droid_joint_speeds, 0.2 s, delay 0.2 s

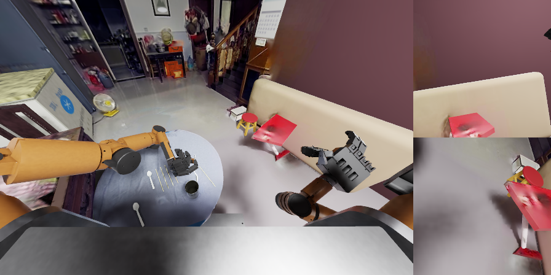R joints 86 -96 52 95 -117 -120 -71, 449 -543 362, 79 1 -62, 0 100 2, 150, tips -94 -46 167, -184 -207 115, -161 -231 111, -37 -90 43, -19 -109 35. L joints -136 -99 87 -20 109 -117 35, 442 52 280, 37 -91 -18, -73 -41 55, 0, tips -101 87 135, -90 101 132, -44 75 94, -37 91 43, -18 109 35. Torso joints 436. Base. Camera 95 -1 805, 71 0 -71, 0 -100 0

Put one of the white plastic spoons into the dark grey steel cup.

[0.00, 0.00, 0.00, 0.00, 0.00, 0.00, 0.00, 0.00, 0.000, 0.000, 0.000, 0.000, 0.000, 0.000, 0.000, 0.000, 0.000, 0.000, 0.000, 0.000, 0.000, 0.000, 0.000, -0.13, 0.02, 0.57, -0.33, 0.13, 0.08, -0.21, 1.00, 0.000, 0.000, 0.000, 0.000, 0.000, 0.000, 0.000, 0.000, 0.000, 0.000, 0.000, 0.000, 0.000, 0.000, 0.000, 0.000, 0.000, 0.000, 0.00]
